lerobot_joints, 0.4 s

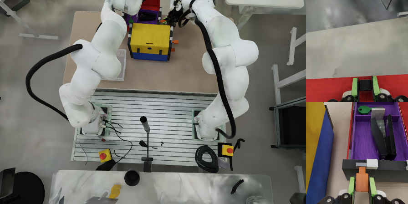R joints 28 23 -12 -105 67 126 -109, 624 -72 112, 6 76 -64, 100 -8 0, 20. L joints -62 35 46 -88 -15 158 -13, 782 80 232, 71 -6 -70, -8 -100 0, 19. Camera -173 -29 1164, 22 1 -98, 4 -100 0
{"right_j1.pos": 27.8, "right_j2.pos": 22.6, "right_j3.pos": -12.1, "right_j4.pos": -105.1, "right_j5.pos": 67.3, "right_j6.pos": 125.7, "right_j7.pos": -109.1, "right_grip.pos": 24, "left_j1.pos": -61.6, "left_j2.pos": 35.3, "left_j3.pos": 46.5, "left_j4.pos": -88.3, "left_j5.pos": -15.1, "left_j6.pos": 158.1, "left_j7.pos": -12.9, "left_grip.pos": 23}

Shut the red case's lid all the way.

{"right_j1.pos": 27.7, "right_j2.pos": 22.6, "right_j3.pos": -12.0, "right_j4.pos": -105.1, "right_j5.pos": 67.3, "right_j6.pos": 125.7, "right_j7.pos": -109.1, "right_grip.pos": 0, "left_j1.pos": -64.0, "left_j2.pos": 32.3, "left_j3.pos": 47.8, "left_j4.pos": -90.4, "left_j5.pos": -13.7, "left_j6.pos": 154.0, "left_j7.pos": -13.0, "left_grip.pos": 0}
